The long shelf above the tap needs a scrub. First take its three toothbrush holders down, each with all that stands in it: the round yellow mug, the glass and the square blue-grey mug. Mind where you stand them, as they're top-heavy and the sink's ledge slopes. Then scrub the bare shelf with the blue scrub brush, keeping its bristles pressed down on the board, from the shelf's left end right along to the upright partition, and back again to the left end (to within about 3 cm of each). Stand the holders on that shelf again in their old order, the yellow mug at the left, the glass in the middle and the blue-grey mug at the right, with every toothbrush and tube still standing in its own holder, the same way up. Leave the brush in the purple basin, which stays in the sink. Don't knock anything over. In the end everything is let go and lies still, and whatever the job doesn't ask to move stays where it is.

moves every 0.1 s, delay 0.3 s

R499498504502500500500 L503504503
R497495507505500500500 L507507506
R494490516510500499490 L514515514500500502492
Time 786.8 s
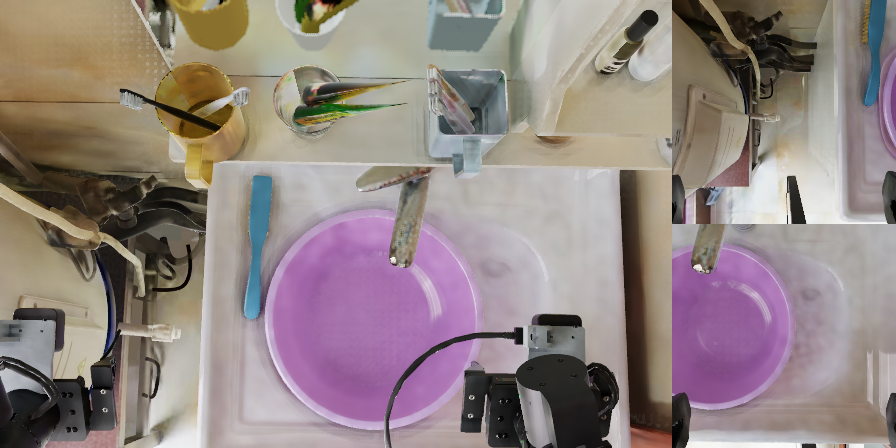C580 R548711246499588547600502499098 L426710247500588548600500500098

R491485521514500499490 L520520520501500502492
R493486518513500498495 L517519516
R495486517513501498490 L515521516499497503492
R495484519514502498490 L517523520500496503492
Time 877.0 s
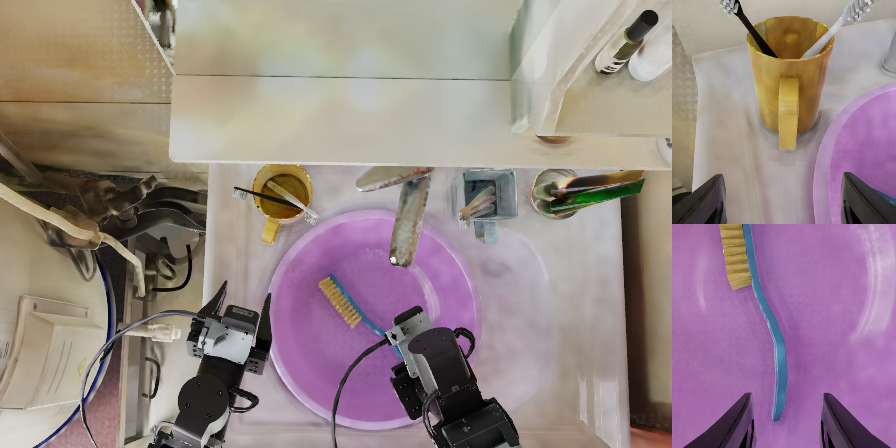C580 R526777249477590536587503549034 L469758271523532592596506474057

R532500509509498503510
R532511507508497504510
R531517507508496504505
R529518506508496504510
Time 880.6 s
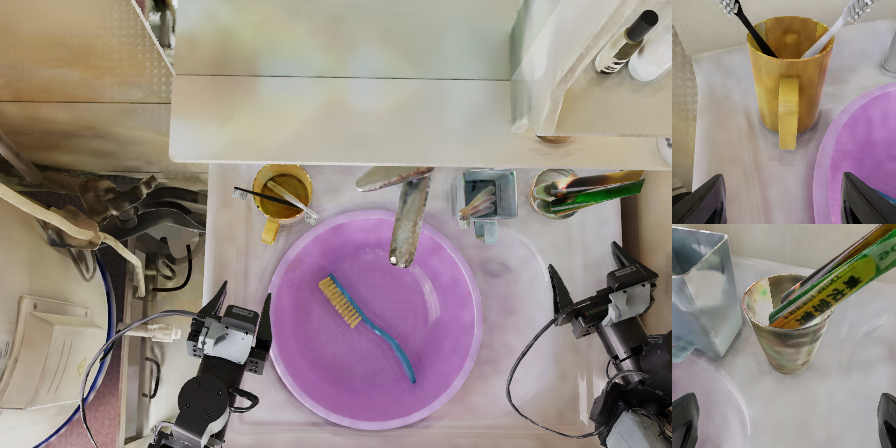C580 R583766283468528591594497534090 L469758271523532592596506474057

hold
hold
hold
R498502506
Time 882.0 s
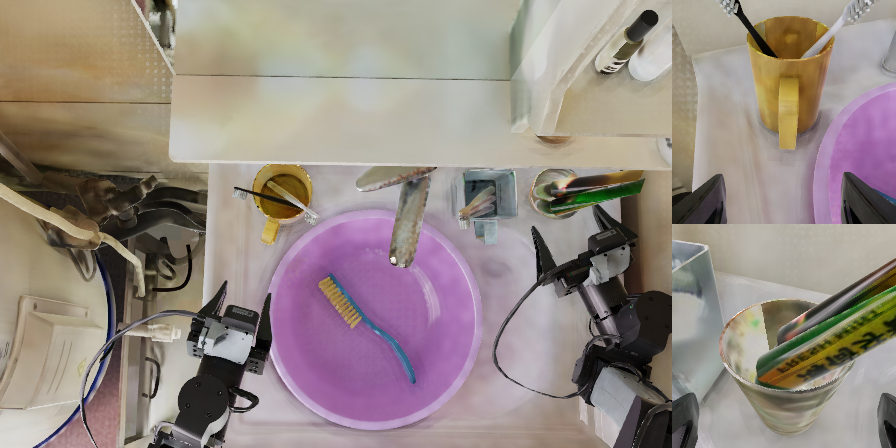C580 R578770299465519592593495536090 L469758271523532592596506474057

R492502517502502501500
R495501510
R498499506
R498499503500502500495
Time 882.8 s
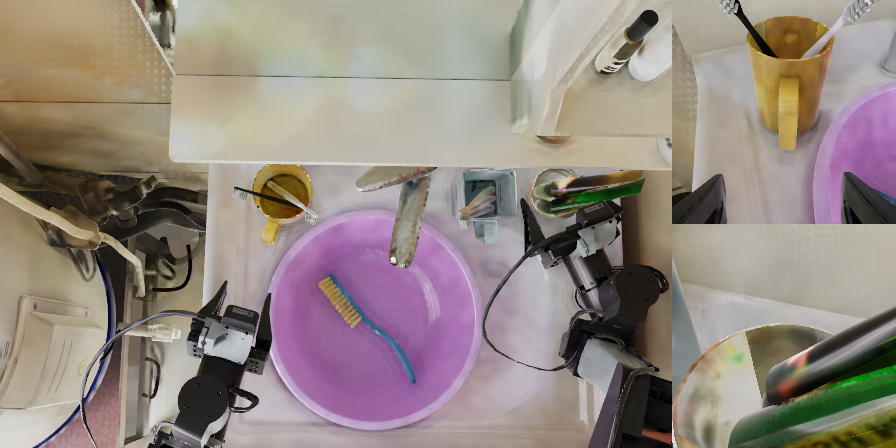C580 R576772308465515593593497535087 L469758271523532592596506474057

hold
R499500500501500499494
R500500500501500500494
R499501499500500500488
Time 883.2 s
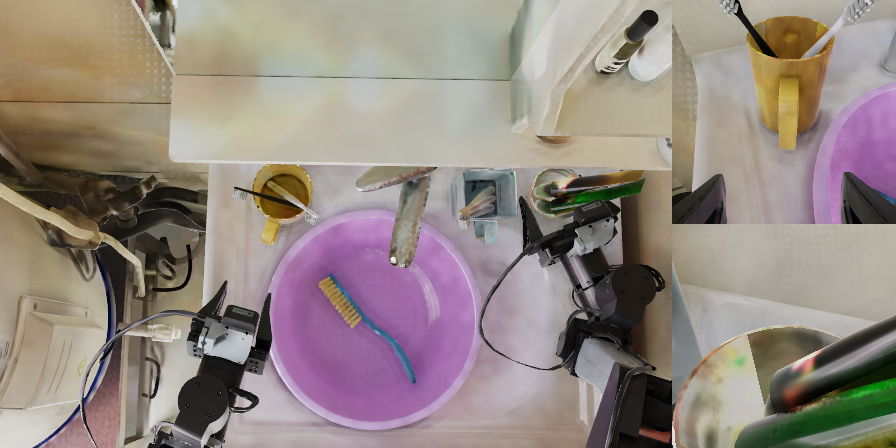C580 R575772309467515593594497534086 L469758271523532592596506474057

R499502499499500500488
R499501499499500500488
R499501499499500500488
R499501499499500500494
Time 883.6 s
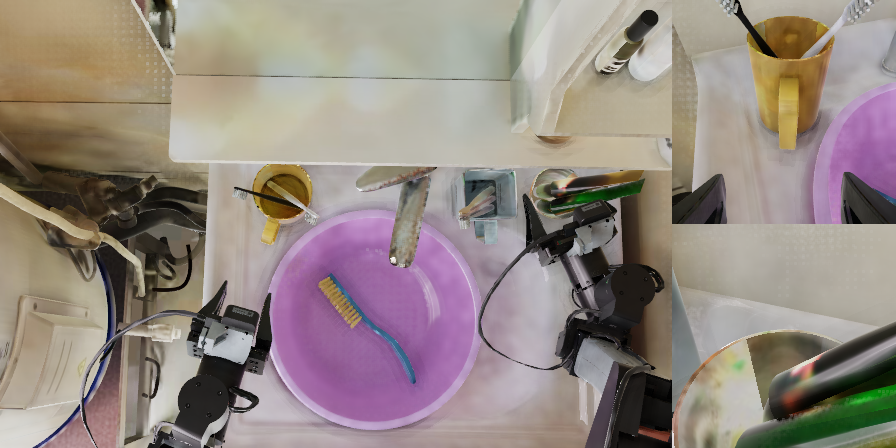C580 R575771309467514593594496534075 L469758271523532592596506474057

R499501499499500500494
R500497498500500500494
R500494497500500500504
R500485494
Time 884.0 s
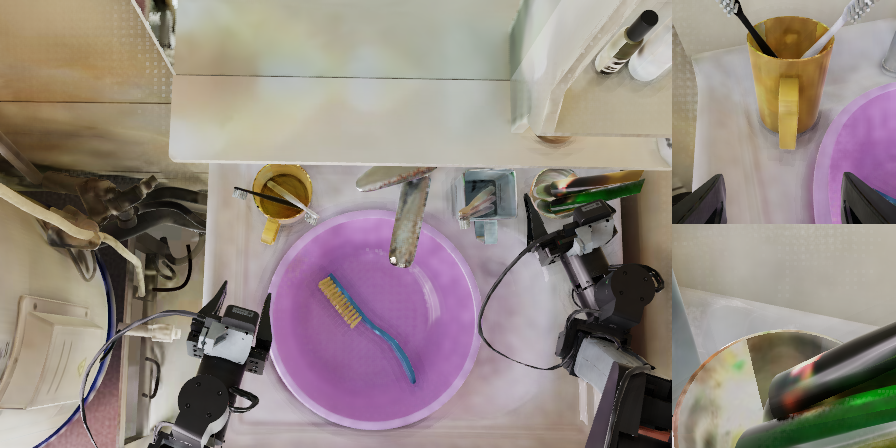C580 R575771309467514593594496534072 L469758271523532592596506474057

R501476491
R501473491
R503469494503500499500
R504469497505500498500
R504469498507500497500
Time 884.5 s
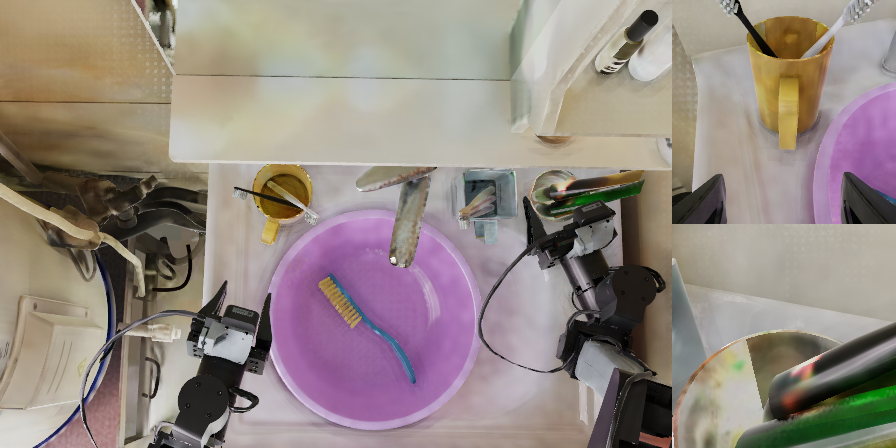C580 R575771308467517593594498534072 L469758271523532592596506474057

R504470499507500497500
R505472500507500497500
R505471500507500497500
R505471500508500497500
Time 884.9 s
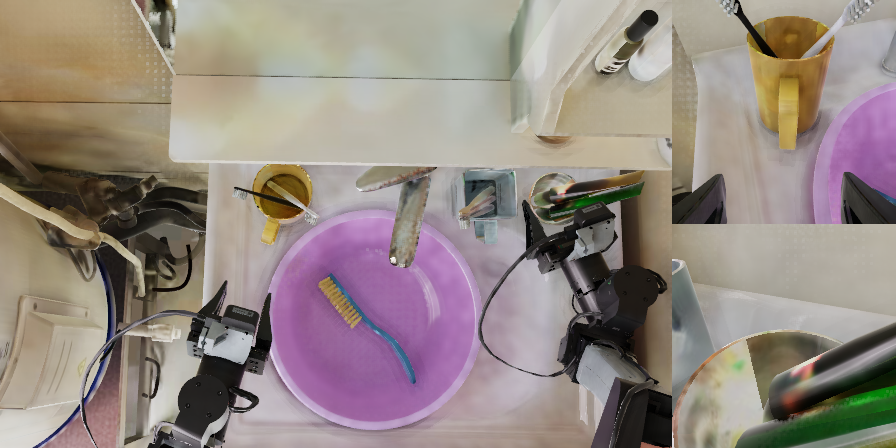C580 R574771306467520592594500534072 L469758271523532592596506474057

R503474500507500498500
R503484500505500498500
R502495499
hold
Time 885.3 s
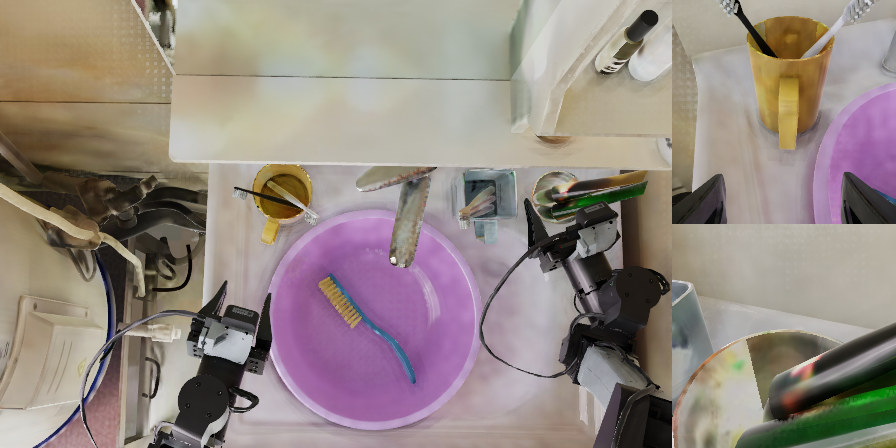C580 R574768306467518593594499534072 L469758271523532592596506474057

hold
hold
hold
hold
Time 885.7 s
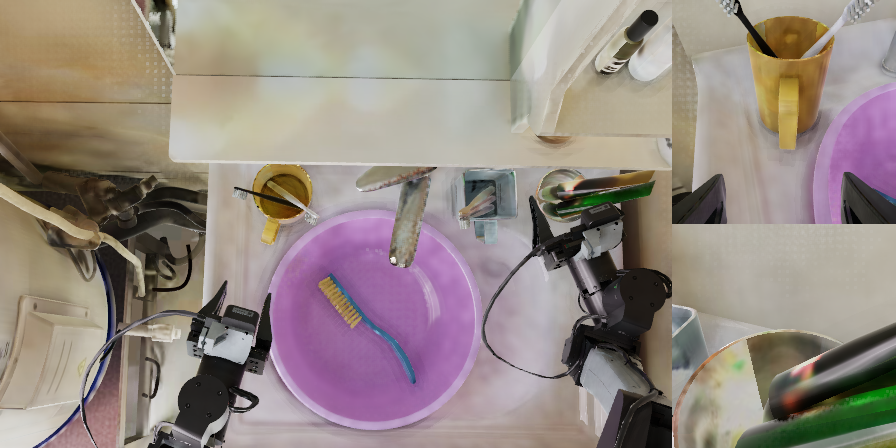C580 R575764306468515593594496533072 L469758271523532592596506474057

hold
R500499494
R501496488499499501500
R502489476498500501500
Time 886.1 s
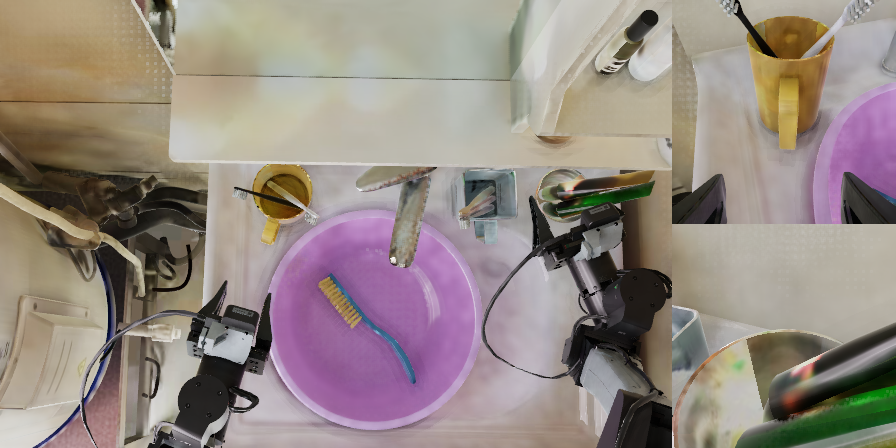C580 R575763306467514593594496533072 L469758271523532592596506474057

R503479468
R501477468500499500500
R495472463499499500500
R488470456497500501500
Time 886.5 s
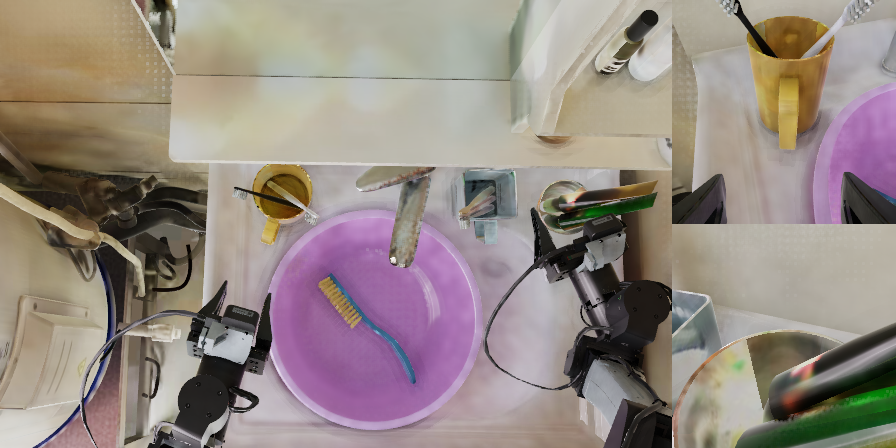C580 R576763301468516593594498533072 L469758271523532592596506474057

R472460466498501501500
R460452483500503500500
R452453498500506500500
R450457503499508501500
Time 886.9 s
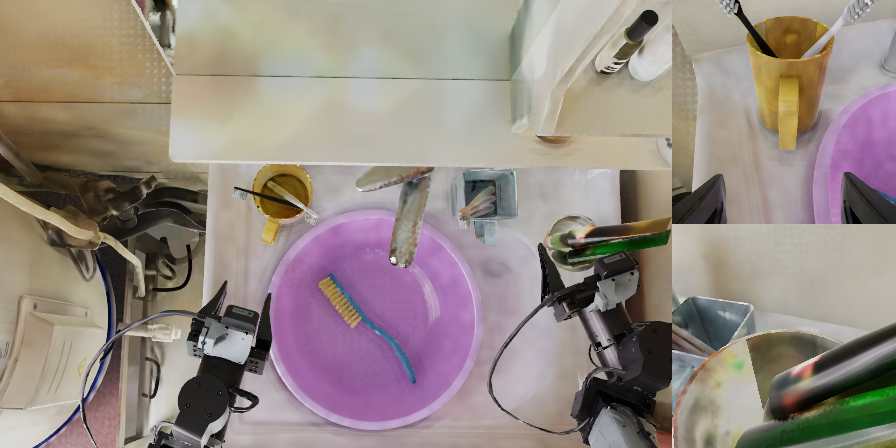C580 R575756288468519593595500532072 L469758271523532592596506474057

R456460506498512502500
R461454510499514502500
R463443514502515502500
R463436514504516502500
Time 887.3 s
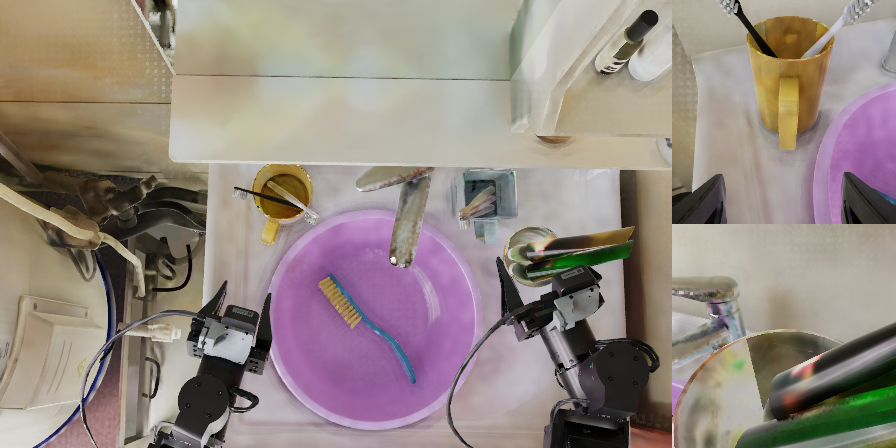C580 R555739282466521592594499535072 L469758271523532592596506474057

R463436513504516502500
R462438512504516502500
R463439511504517503500
R462441511503517503500
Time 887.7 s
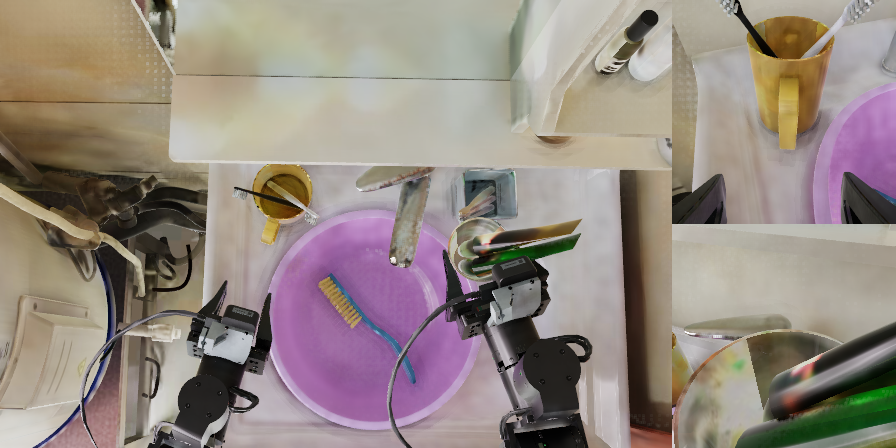C580 R540729282471525592595499530072 L469758271523532592596506474057

R461447512501517503500
R460452513500516503500
R458451512501516503500
R457450511501516503500
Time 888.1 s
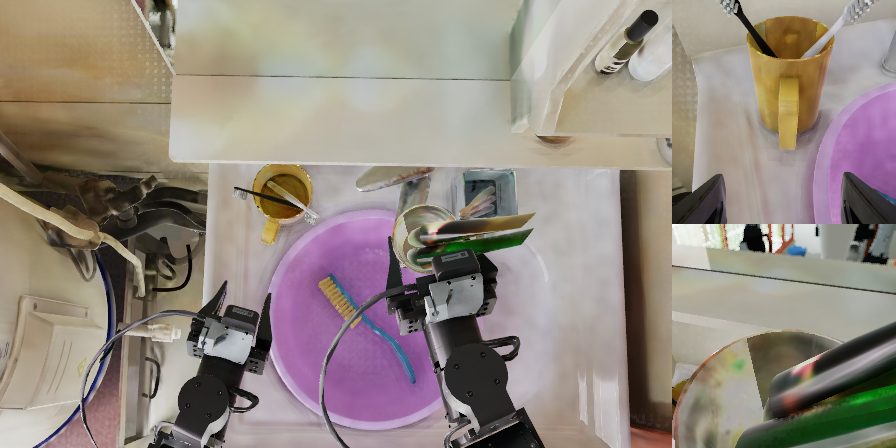C580 R520708283479523595597498522072 L469758271523532592596506474057

R465460520502515504500
R473471528502514504500
R482484531501512503500
R488497536500510502500
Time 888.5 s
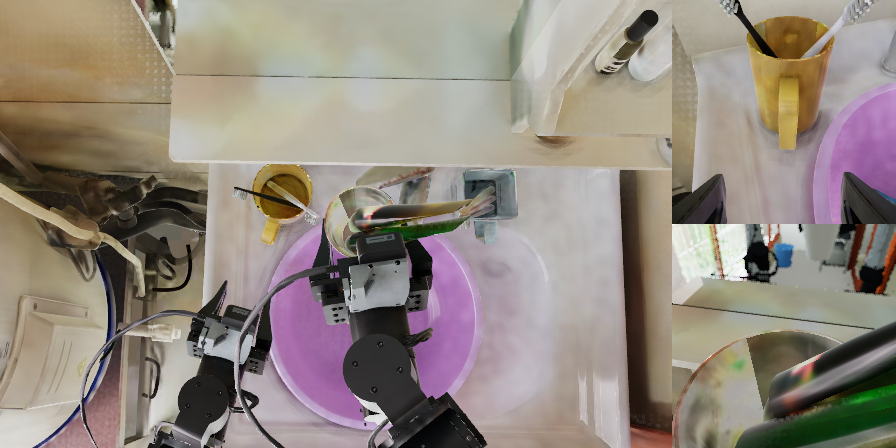C580 R503693285486525596599498515072 L469758271523532592596506474057

R490504539500507502500
R493507538500506501500
R496510541500506501500
R497510544500505501500
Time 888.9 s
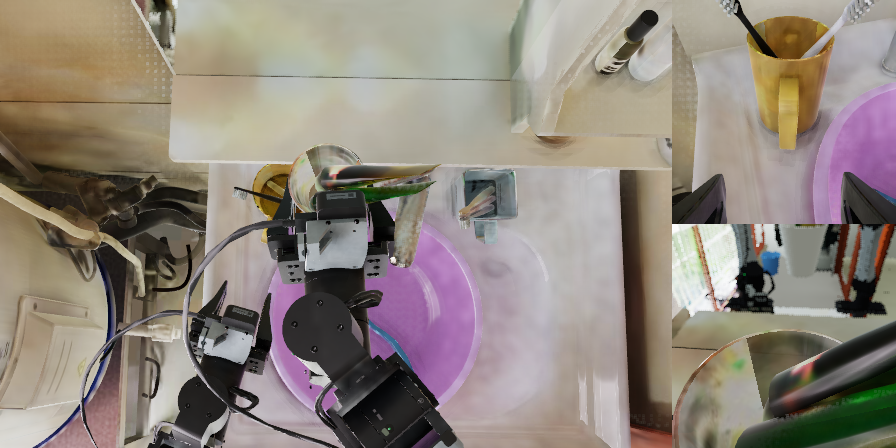C580 R496688295493523597600500507072 L469758271523532592596506474057

R495509540500504501500
R495515536500503501500
R494518530
R495517525
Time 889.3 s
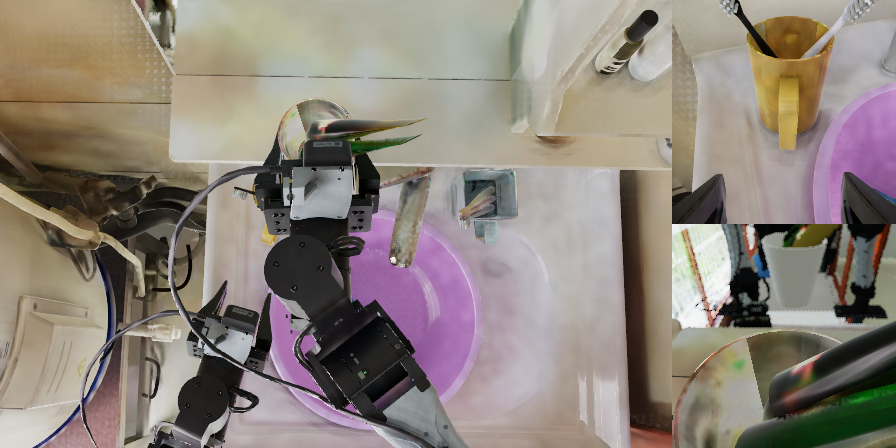C580 R494690308497523597600501503072 L469758271523532592596506474057

R496517519
R497515514
R497514511
R498521509
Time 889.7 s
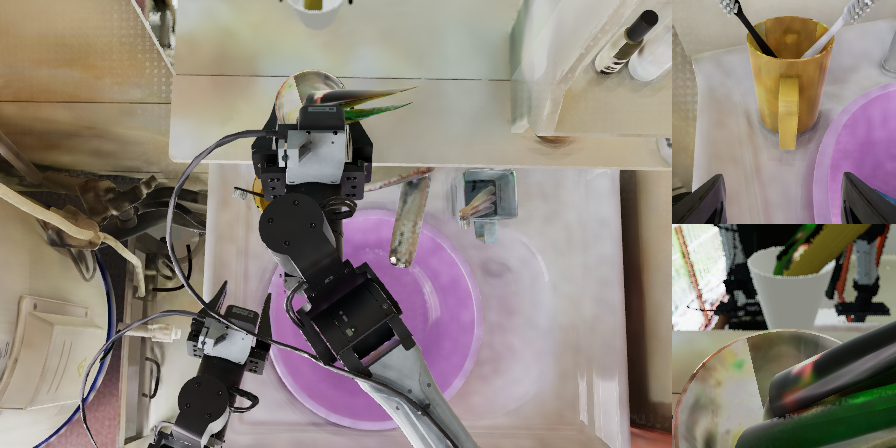C580 R493695315498524597600501502072 L469758271523532592596506474057

R498527508497502498500
R498530507496502498500
R499524506497502498500
R499521505497502499500
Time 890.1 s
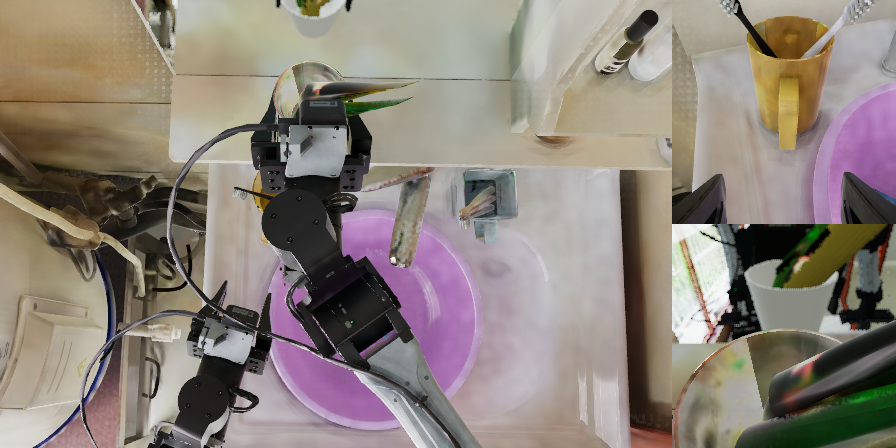C580 R492695318497520598600504502072 L469758271523532592596506474057

R499520505
R500518504
R500516504
R500513504
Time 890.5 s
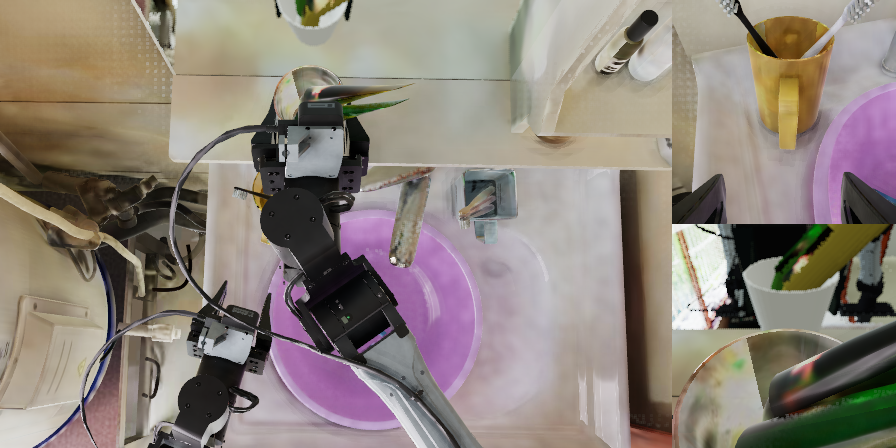C580 R492699318497522598600503502072 L469758271523532592596506474057

R500510503499502500526
R500510504499502500526
R501513503498502499515
R501513503498502499500
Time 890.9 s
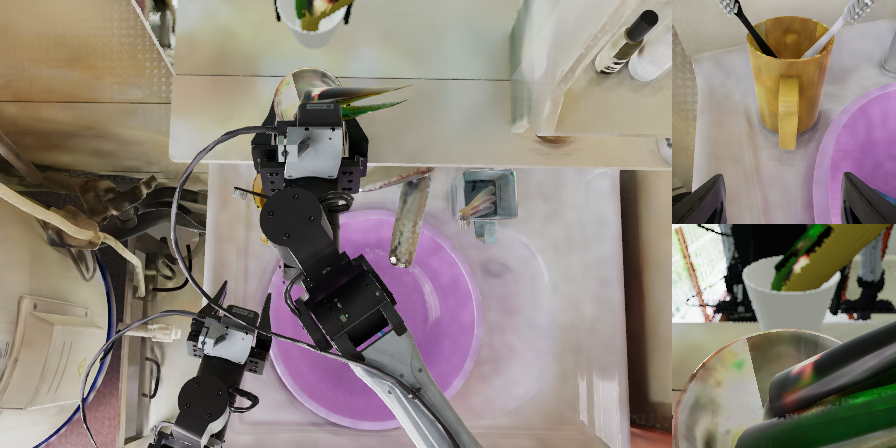C580 R492701318498523597600502502072 L469758271523532592596506474057

R501513503498502499500
R501513503498502499500
R500512502
R499511502
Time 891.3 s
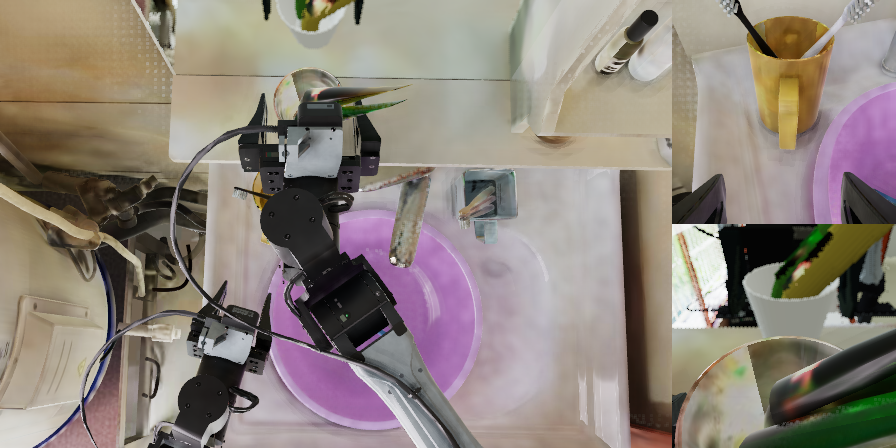C580 R492700318498521598600503502097 L469758271523532592596506474057

R498509502
R498506502
R498504501
hold
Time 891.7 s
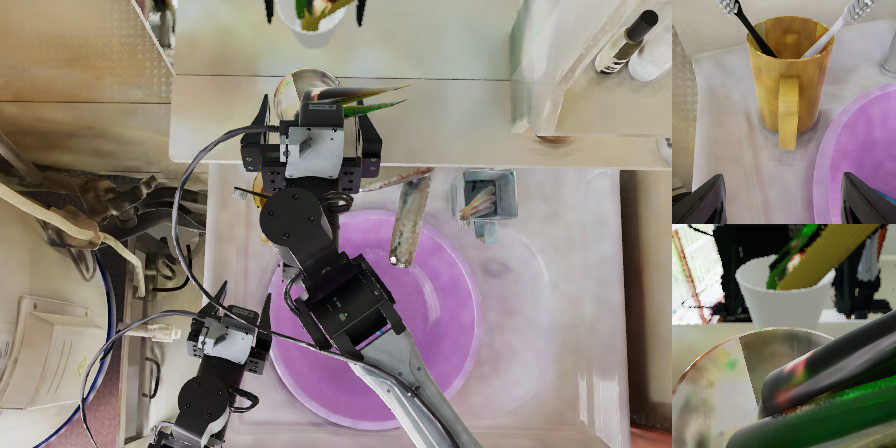C580 R492702319499522597600503500097 L469758271523532592596506474057

hold
hold
R496496494
R493494488
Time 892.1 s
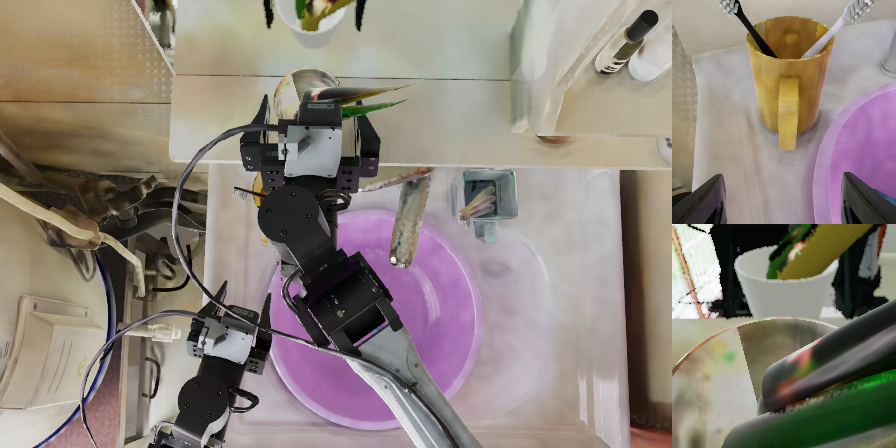C580 R492703319500523597600502500097 L469758271523532592596506474057

R495489475
R494483462
R496472462
R504459456505499504500
R511458452505500504500
R513463449505500504500
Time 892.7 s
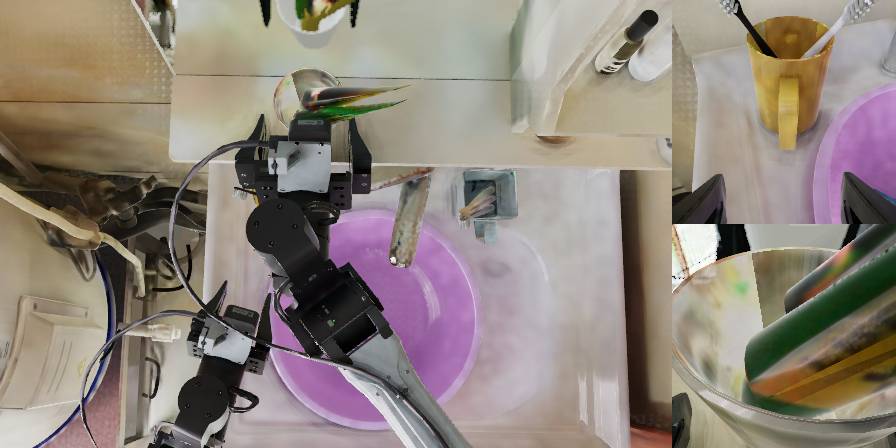C580 R490710314501528596600498500097 L469758271523532592596506474057

R508468462505500504500
R517481471504500503500
R527494476504501503500
R534503474503500502500
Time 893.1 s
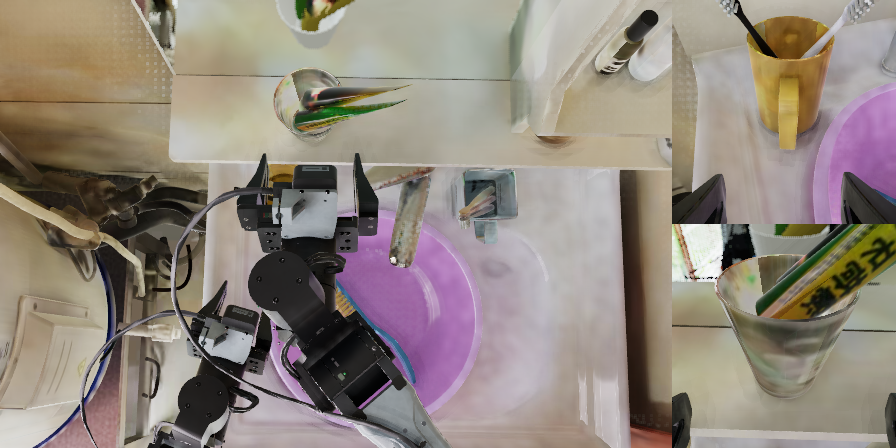C580 R492704301500526596600499500097 L469758271523532592596506474057

R528495480503500502500
R531493482503499502500
R531496481503498502500
R535503479502498501500
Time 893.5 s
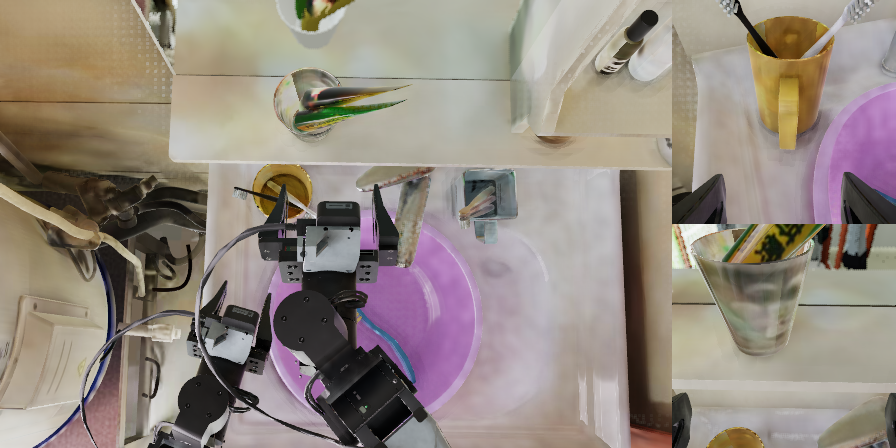C580 R499708294500525597600500500097 L469758271523532592596506474057

R526497483502497501500
R525498483502497501500
R527501482503496501500
R532505480503497501500
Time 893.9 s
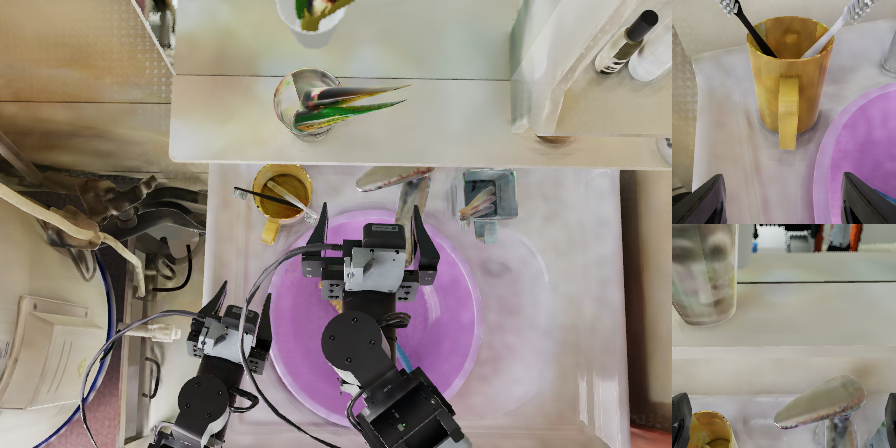C580 R509713290502525597600501497097 L469758271523532592596506474057

R524500484503497500500
R522500484502496500500
R525503483502496500500
R531507481502496501500
